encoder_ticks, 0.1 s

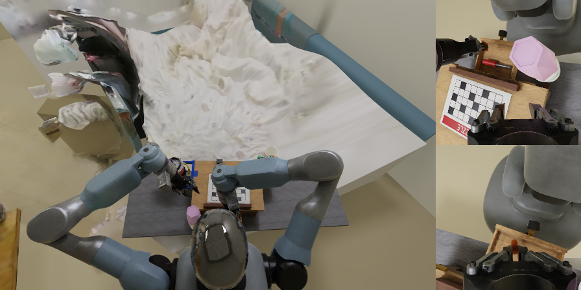R joints -110 -67 88 119 34 32 -68, 215 -62 188, -34 -10 -94, -27 96 0, 9. L joints -76 -33 89 -114 -35 -31 70, 332 99 284, -12 -44 -89, -20 89 -41, 40. Camera -92 0 1296, 56 -2 -83, -5 -100 -2
801,1286,3053,3400,2430,2415,1274,9,1186,1676,3066,751,1652,1694,2843,40

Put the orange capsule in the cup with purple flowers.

810,1289,3056,3398,2437,2419,1269,2,1186,1676,3066,751,1652,1694,2843,40
